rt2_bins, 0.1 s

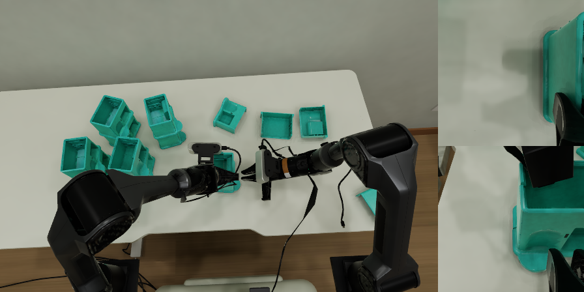R 274 -44 61, 1 86 -52, 100 -2 0, 12. L 274 60 70, 33 -1 -94, -3 -100 0, 2. Camera 25 8 852, 40 3 -91, -1 -100 -4

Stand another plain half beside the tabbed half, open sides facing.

0 128 128 128 128 128 128 224 128 127 128 127 127 126 255
